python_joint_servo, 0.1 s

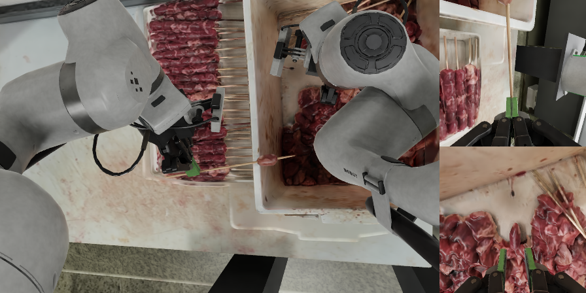R joints 0 49 22 -111 -28 160 -34, 552 6 74, 3 13 -99, 97 -23 0, 28. L joints -13 29 16 -119 -12 101 94, 373 254 211, -70 -13 -70, -69 -12 71, 3. Camera 462 9 859, -7 28 -96, -3 -96 -28
right.servo_j([0.005, 0.857, 0.377, -1.943, -0.484, 2.791, -0.601])
right.gripper.move(0.028)
left.servo_j([-0.229, 0.501, 0.279, -2.075, -0.218, 1.760, 1.636])
left.gripper.move(0.003)

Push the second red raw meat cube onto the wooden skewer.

right.servo_j([0.007, 0.862, 0.378, -1.939, -0.485, 2.790, -0.604])
left.gripper.move(0.000)
